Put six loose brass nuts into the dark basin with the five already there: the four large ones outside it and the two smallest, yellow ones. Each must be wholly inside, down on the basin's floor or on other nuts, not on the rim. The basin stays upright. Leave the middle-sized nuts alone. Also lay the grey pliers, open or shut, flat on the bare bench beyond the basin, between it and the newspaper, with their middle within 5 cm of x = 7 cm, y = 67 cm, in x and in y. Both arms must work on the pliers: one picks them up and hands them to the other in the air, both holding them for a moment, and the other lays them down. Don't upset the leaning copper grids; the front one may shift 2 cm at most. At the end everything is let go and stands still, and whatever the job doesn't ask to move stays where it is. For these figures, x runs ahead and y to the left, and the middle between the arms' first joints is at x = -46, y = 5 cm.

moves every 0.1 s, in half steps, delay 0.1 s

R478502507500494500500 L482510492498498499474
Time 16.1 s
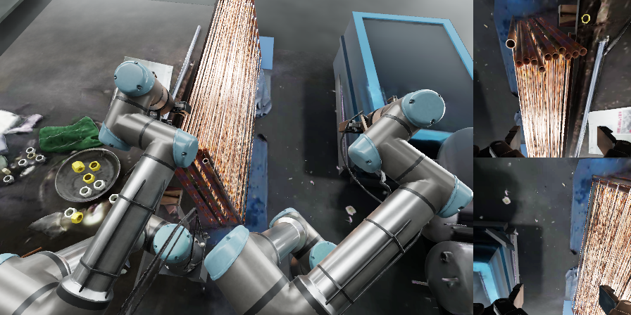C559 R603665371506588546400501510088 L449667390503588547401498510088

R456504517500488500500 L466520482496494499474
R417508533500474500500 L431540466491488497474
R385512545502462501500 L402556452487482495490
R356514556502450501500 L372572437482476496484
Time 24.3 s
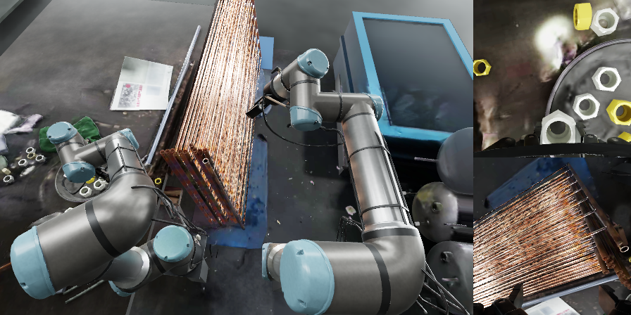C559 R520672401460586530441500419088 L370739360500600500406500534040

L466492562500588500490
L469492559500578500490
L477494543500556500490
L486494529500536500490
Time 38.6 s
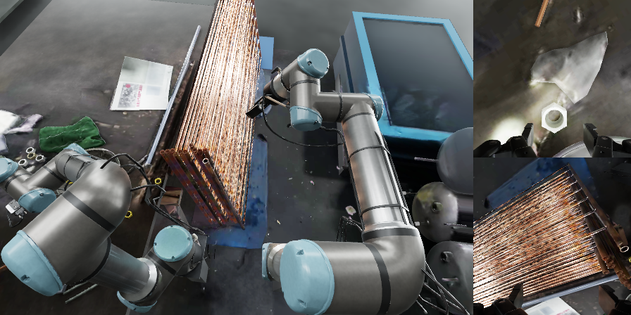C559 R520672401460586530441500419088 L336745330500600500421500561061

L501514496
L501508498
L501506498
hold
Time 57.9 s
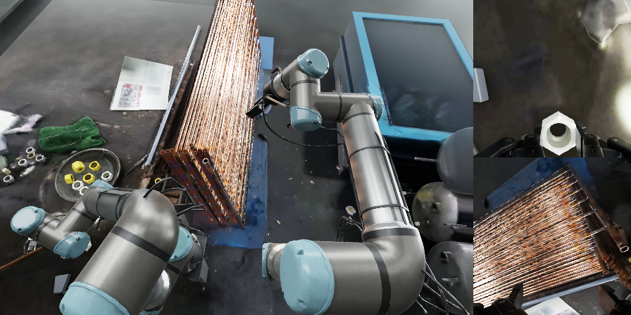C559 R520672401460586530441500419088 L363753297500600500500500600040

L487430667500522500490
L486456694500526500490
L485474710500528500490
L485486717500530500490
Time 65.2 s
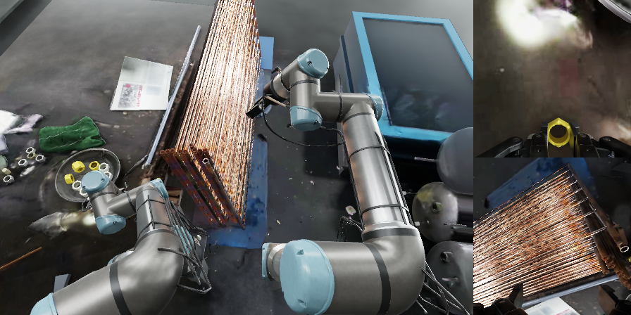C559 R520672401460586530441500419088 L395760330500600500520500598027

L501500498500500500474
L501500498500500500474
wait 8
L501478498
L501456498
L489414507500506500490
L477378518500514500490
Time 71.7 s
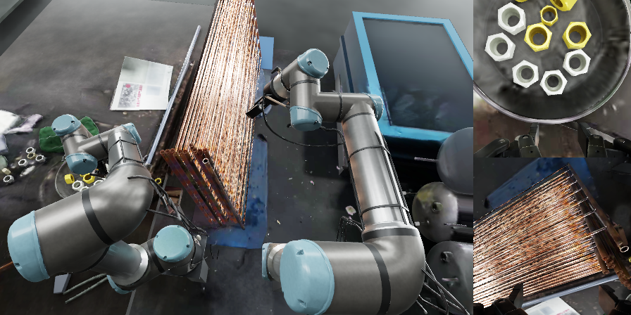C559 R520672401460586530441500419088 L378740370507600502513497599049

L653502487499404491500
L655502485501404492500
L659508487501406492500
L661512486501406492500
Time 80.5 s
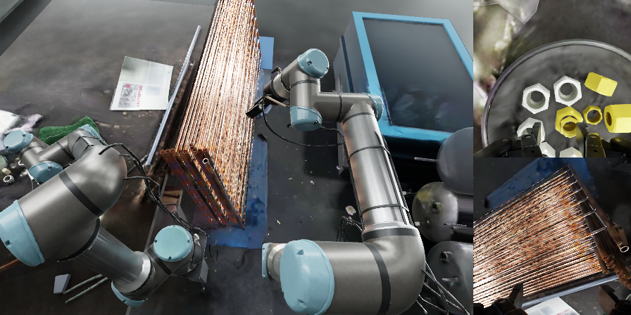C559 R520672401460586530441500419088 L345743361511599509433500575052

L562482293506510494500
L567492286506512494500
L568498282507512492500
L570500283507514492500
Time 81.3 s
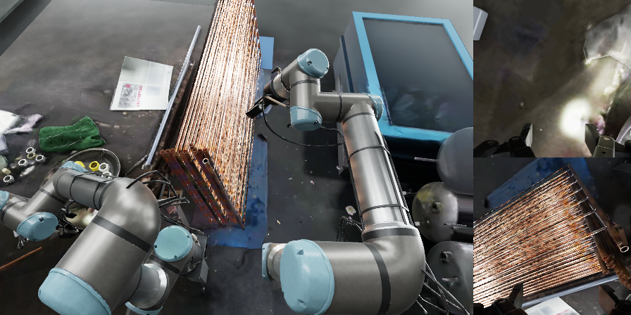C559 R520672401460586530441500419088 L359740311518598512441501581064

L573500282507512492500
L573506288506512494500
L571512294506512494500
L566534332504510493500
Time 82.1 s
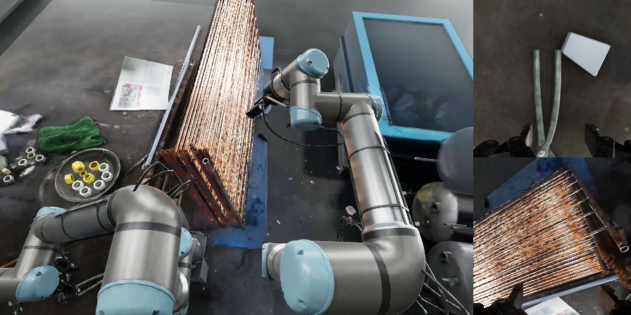C559 R520672401460586530441500419088 L375745267525596515448500586064

L514530490
L506518496
L503508497
L501504498
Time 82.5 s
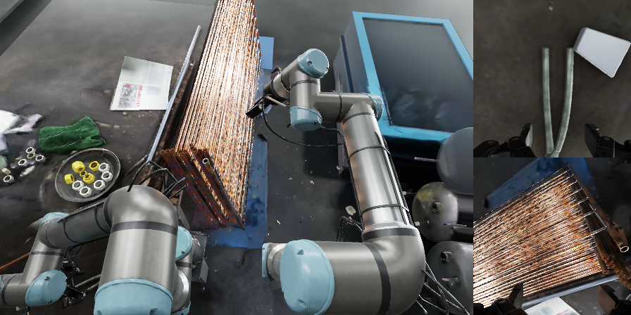C559 R520672401460586530441500419088 L377750265525596515449499586064

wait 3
L503514503500506500500
L506530506500512500500
L509538510498514499500
L509544510498516499500
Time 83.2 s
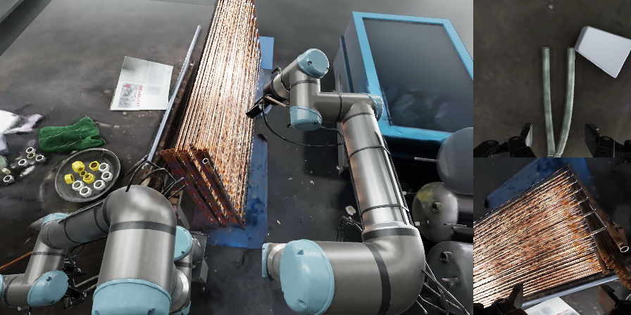C559 R520672401460586530441500419088 L377752265525596515451499587064

L509542510498514499500
L510538508501510498500
L508534507
L509528505
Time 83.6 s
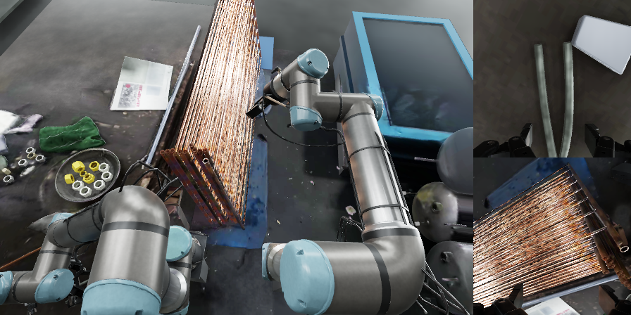C559 R520672401460586530441500419088 L378757266526596513456500590064

L505520504500502500460
L503512503500500500460
L501506503500500500460
hold
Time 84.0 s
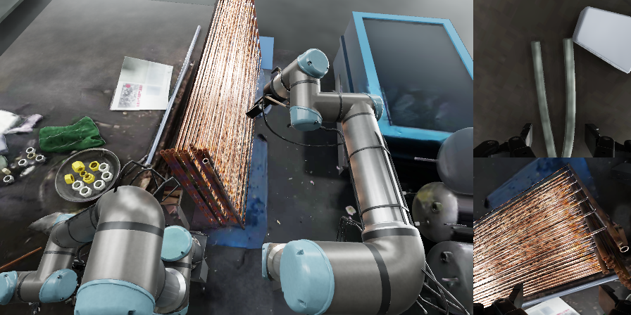C559 R520672401460586530441500419088 L379759267527596513457500590059

L499502502500500500460
L499500502500500500462
L500500500
hold
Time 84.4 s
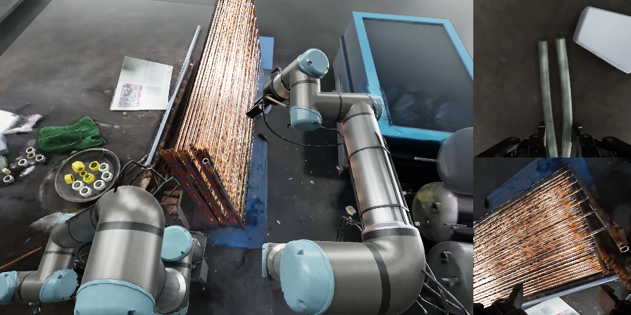C559 R520672401460586530441500419088 L379760266527596513457500590032

hold
L500500500500500500514
R485502501500496500467 L498480499500500500469
R470502502499494502467 L497460501500500500469
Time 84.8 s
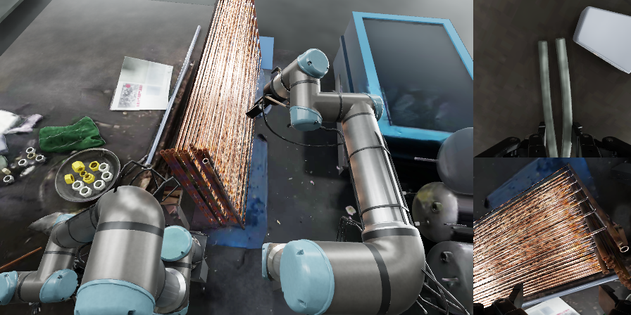C559 R520672401460586530441500419088 L379760266526596513457500590032

R439506505499488504467 L495424502500500500469
R415506507501484504490 L490392503
R385508509500476506480 L488360517499500504490
R363510510500472506494 L488336530497500508486
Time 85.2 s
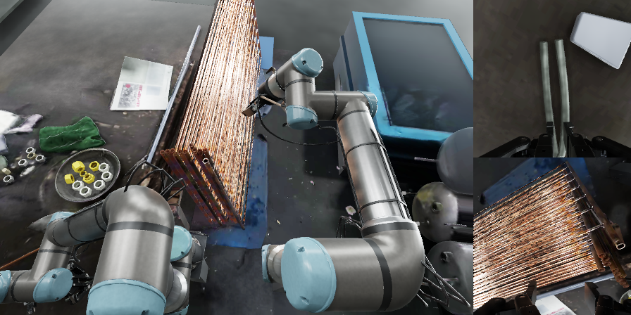C559 R514673402458586528444499417057 L379752266527596513457500590008

R346512511499466508500 L489330564494500511500
R334512511501464511500 L492332592494502513500
R327512511501460511500 L496356630492502516500
R325514512501458511500 L499380656492502516500
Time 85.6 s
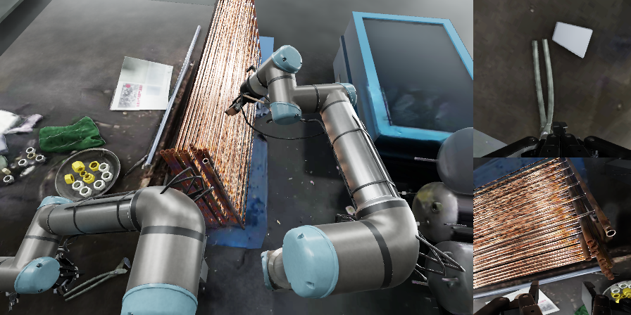C559 R497674403452585522456498410054 L377733273523597511457500590001

R323514511501456511500 L502408678492502518500
R323514511501456511500 L504430692492502518500
R321514511500454513500 L505444701491502520500
R321514511500454513500 L507454703493502521500
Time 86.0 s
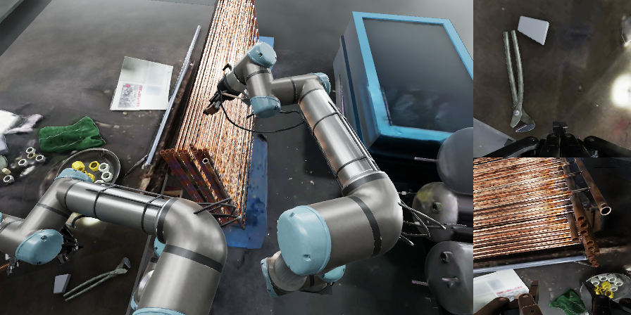C559 R476676405445582513472496404054 L377721293516598507457501591001

R322516509500454513500 L508458706493500521500
R322516509500454513500 L509462708493500521500
R324520507500454513500 L509462708493500521500
R325522505500454513500 L508460710493502521500
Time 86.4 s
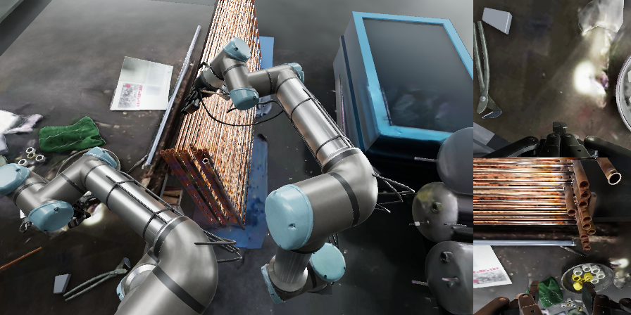C559 R458677406440580503489495401054 L377717314509600503458501591001

R325528504500456513500 L508460710491502520500
R325534499501456511500 L508460710491502520500
R328542496501458511500 L508460712491502520500
R329550492499460510500 L508460712491502520500
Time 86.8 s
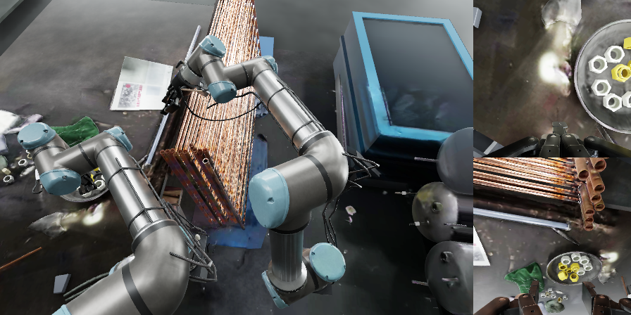C559 R434681407436576490510495401054 L378712342500600499458501591001

R336562486499462510500 L508462710494502519500
R342572480499464510500 L510462706494502519500
R360578475499470508500 L509466691494502517500
R376580472500476506500 L509468677495500515500
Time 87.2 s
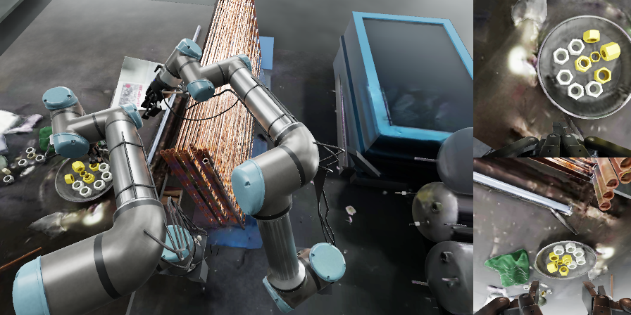C559 R417686406435574480525496403054 L378708364493600496459501591001

R401576474501484504500 L508472651496500511500
R419570477501490503500 L506476629497500509500
R439556479499494502500 L506482599497500508500
R455544484 L505486578496500505500
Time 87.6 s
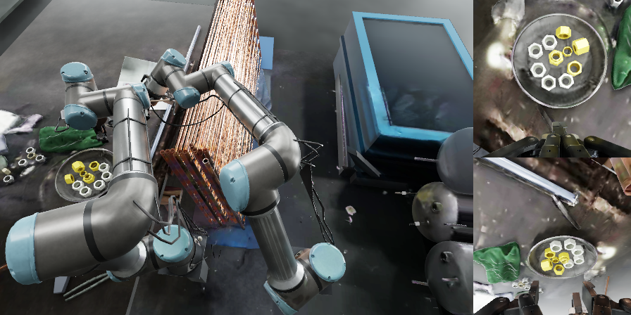C559 R402696403436572474534497406054 L379704385486599494459500591001

R470530488 L504490550
R481518494 L502492530
R491510497 L502494518
R494504498 L501496509
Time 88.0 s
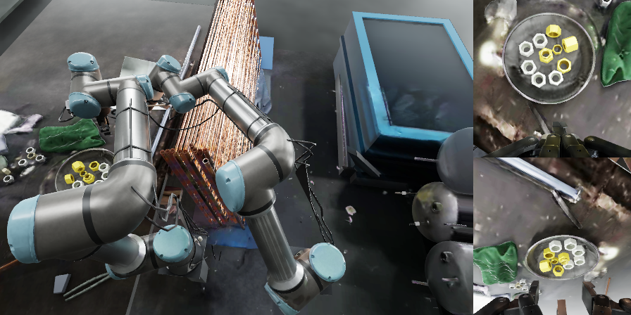C559 R397700401436572473535496406054 L379703393485599492459501591001

L502496505
L501498503
hold
hold
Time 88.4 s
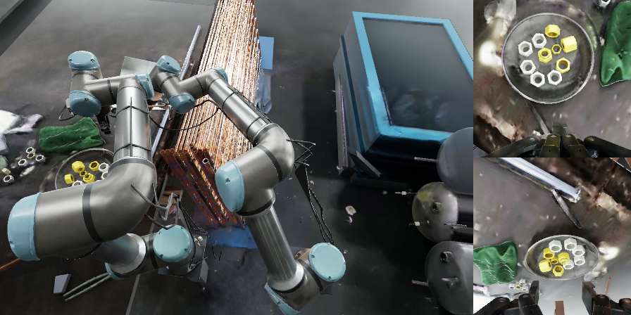C559 R397701401436572473535496406054 L379703393484598492459501591001

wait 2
L499506478503500499540
L497512459503500497540
L496524418504500495540
L495532386505500491540
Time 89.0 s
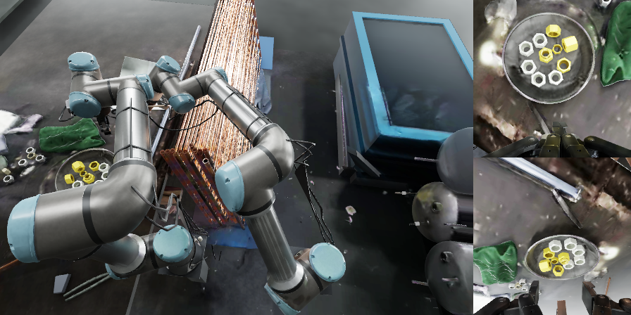C559 R397701401436572473535496406054 L379703392485599493459501591006

L492544349506500489540
L492550326507500486531
L492556307508498484517
L491560298508498482517
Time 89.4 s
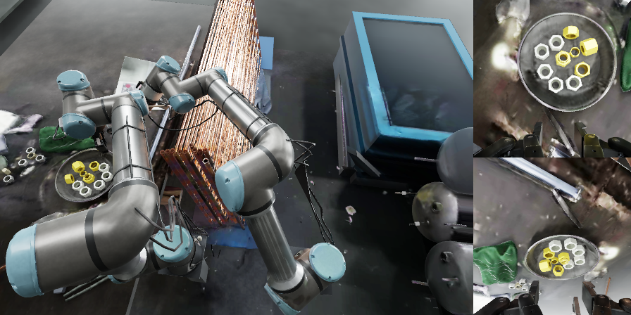C559 R397701401436572473535496406054 L378708375489599495459500591044

L492562294509498480510
L493562292511498480500
L494562291511498480500
L494562291512498479500
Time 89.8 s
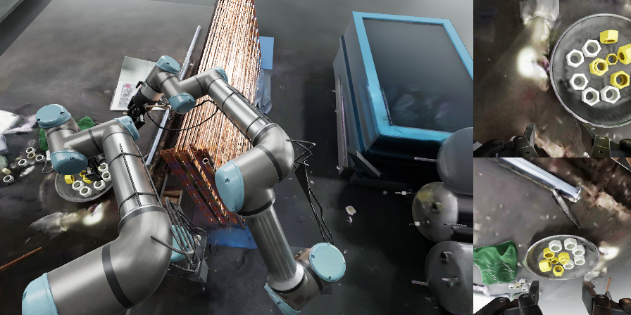C559 R397701401436572473535496406054 L377714354496600498459501591058

L494562291512498479500
L495562291512498479500
L495562291512498479500
L495562291511498480500
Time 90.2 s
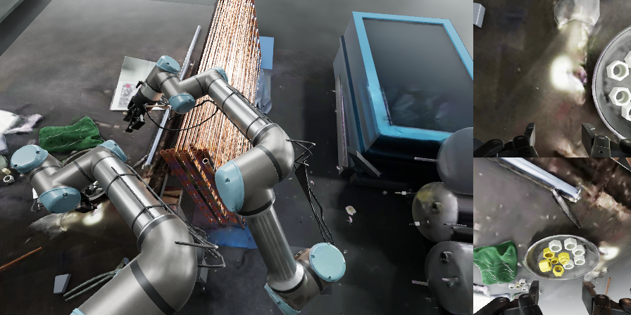C559 R397701401436572473535496406054 L376722326506600503458500591058

L495562291511498480500
L495562291511500480500
L495562291511500480500
L495562291511500480500
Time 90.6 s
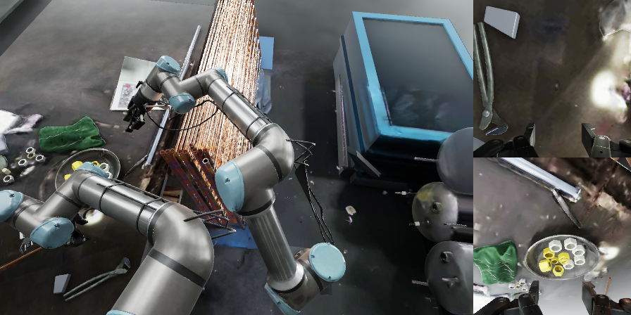C559 R397701401436572473535496406054 L374729301514599507457500590058

L499568301510498482500
L502570310510498484500
L507580350507498486500
L514588386506498487500
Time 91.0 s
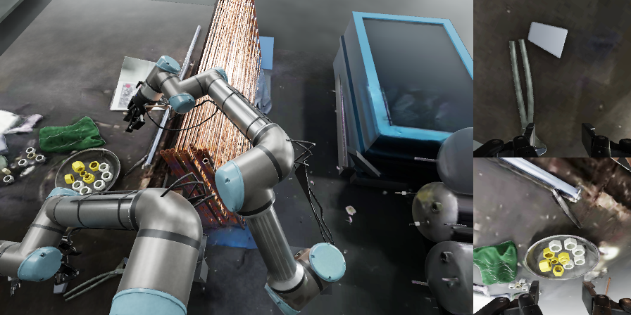C559 R397701401436572473535496406054 L374737277522597511457500590058

L514580429505500491500
L516570459504500495500
L513550479
L510532491
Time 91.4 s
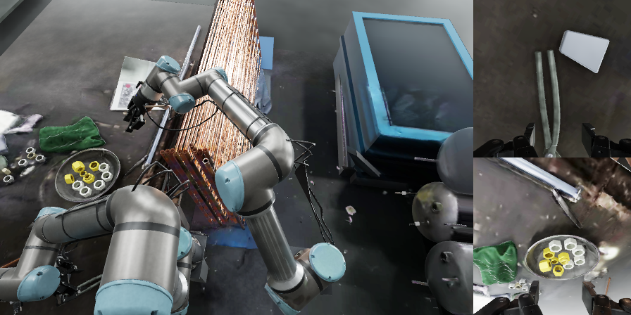C559 R397701401436572473535496406054 L375747267526596513457500590057

L508518496
L505510498
L503506499
hold
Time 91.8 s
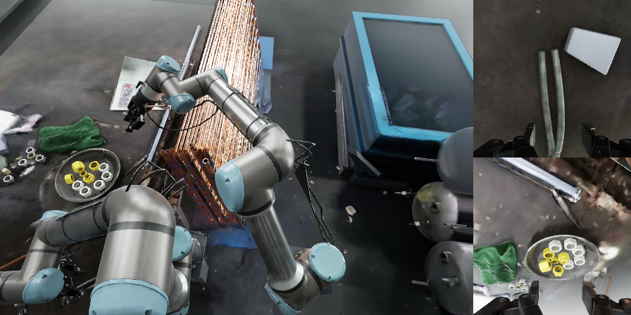C559 R397701401436572473535496406054 L376750266526596513457499590057

hold
hold
hold
hold
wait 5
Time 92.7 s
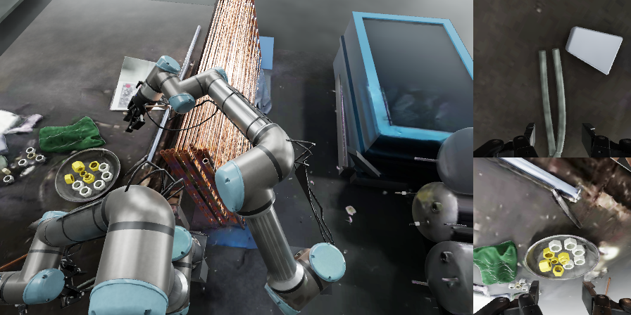C559 R397701401436572473535496406054 L376750266526596513457499590057

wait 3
L508514501
L514528503
L518538504498500499500
L520546503
L518544504
L516542503
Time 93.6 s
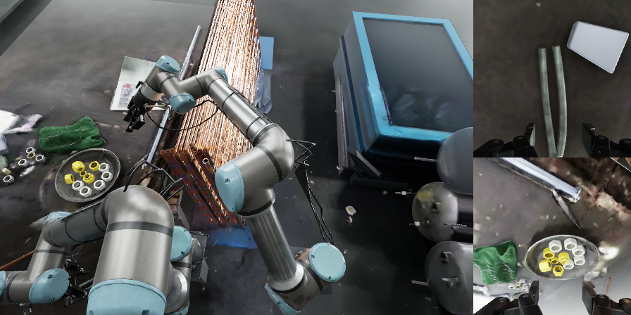C559 R397701401436572473535496406054 L378753266526596513457499590057

L514536503
L511532504
L508524503500500500460
L506516502500500500460
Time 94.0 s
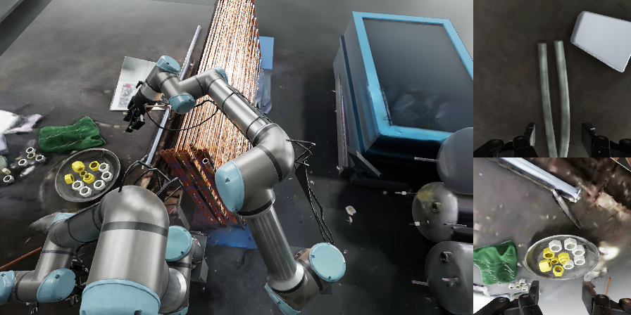C559 R397701401436572473535496406054 L379757267526596513457500590057

L504510501500500500460
L504506499
L504504499501500498460
L503504499501500498469
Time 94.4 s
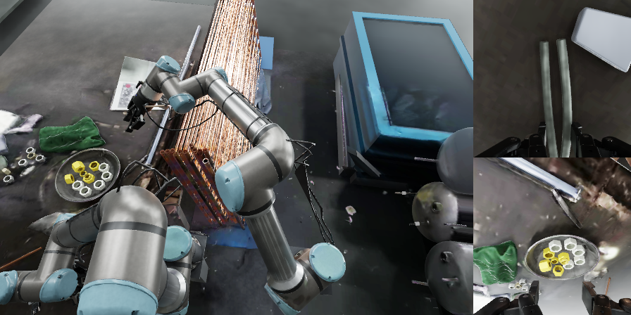C559 R397701401436572473535496406054 L379759267526596513457500590032

L503504499499500497469
L503504499499500497469
L503504499
L503504499
L503502499
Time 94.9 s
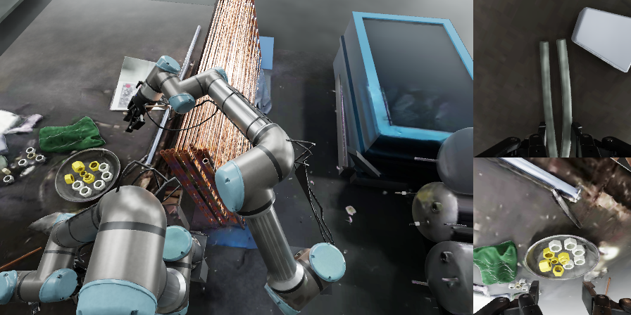C559 R397701401436572473535496406054 L379759267526596513457500590032

L503502499
L504502499
L504502499
L504502499
L503502499
L503502499
L503502499
L503502499
L504502499
L502482501
R500502500 L500464500
L497428501
L490394503
L490362516499502504490
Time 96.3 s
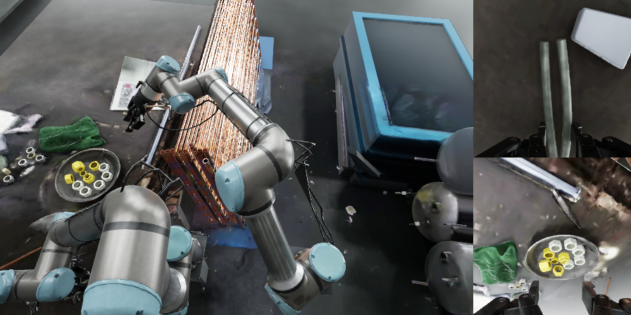C559 R397701401436572473535496406054 L379755267527596512457501590032

L490336530497502508490
L491330563496502511490
L492332590495502515490
L496358628494500517490
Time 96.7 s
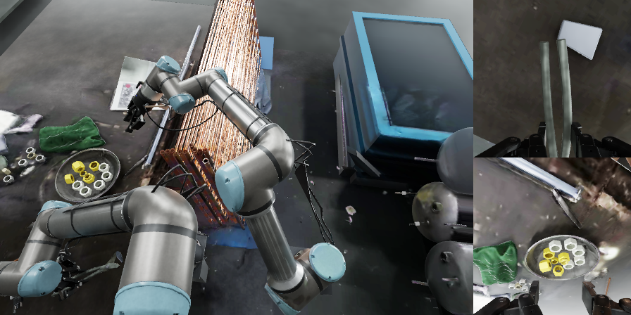C559 R397701401436572473535496406054 L378737270525596511457501590032

L499382656494500517490
L502410678492500518490
L506432692492500518490
L508446699492502518490
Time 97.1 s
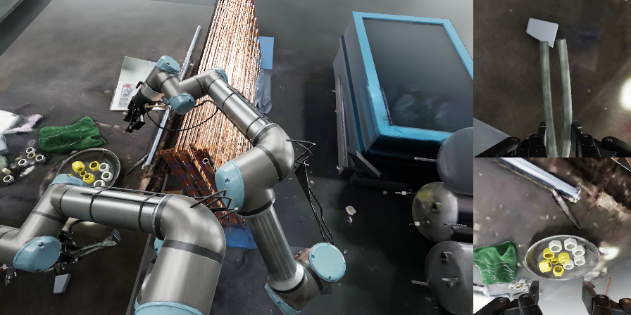C559 R397701401436572473535496406054 L377722288518598508457500591032

L509456702492502518490
L508460704491502520490
L508462706491502520490
L507462708493502521490
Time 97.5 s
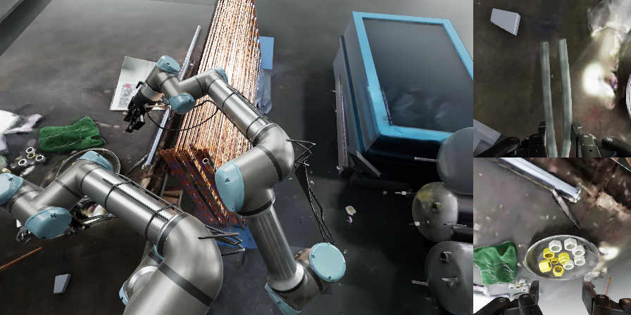C559 R397701401436572473535496406054 L378717311510599504458501591032

L507462708493500521490
L506462709493500521490
L508462710493500521490
L508462710493502521490
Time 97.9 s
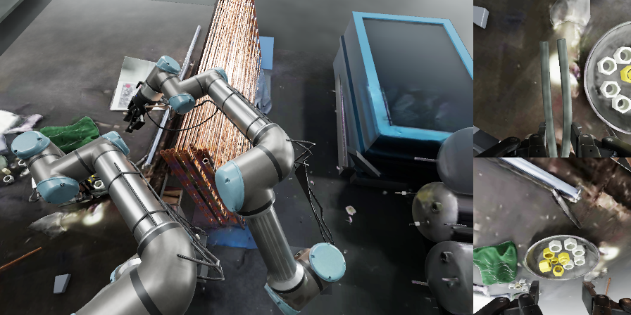C559 R397701401436572473535496406054 L378713336502600500458501591032

L508462710491502520490
L507464708492502518490
L508464704492502518490
L507468689492500516490
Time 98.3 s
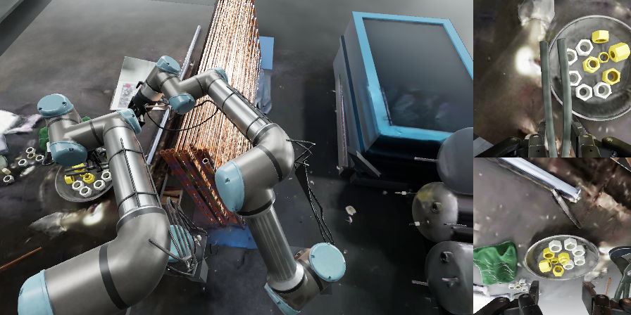C559 R397701401436572473535496406054 L379708361494600497459501591032

L507470676495500515490
L506474650495500513490
L505478628496500511490
L504482599497500508490
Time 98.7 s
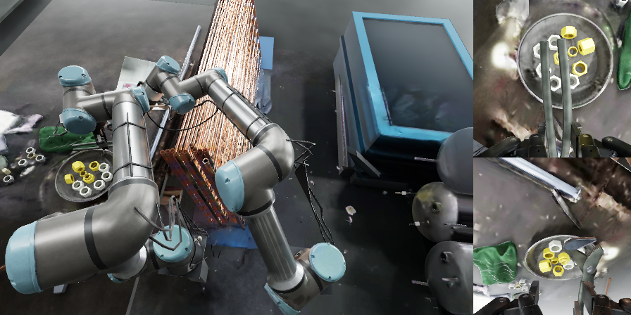C559 R397701401436572473535496406054 L380704382487599494459500591032

L502486575498500506490
L502492549
L500494530
L500498517
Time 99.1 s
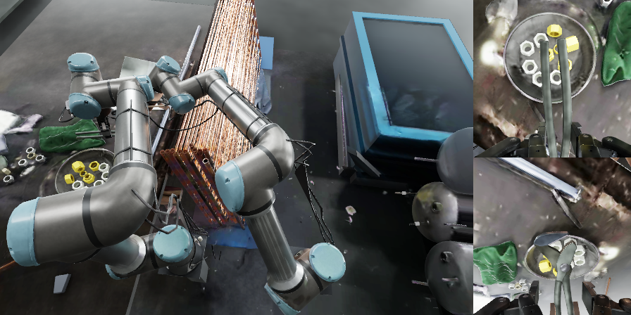C559 R397701401436572473535496406054 L380703392485599493459500591032

L499498508
L499498504
hold
hold
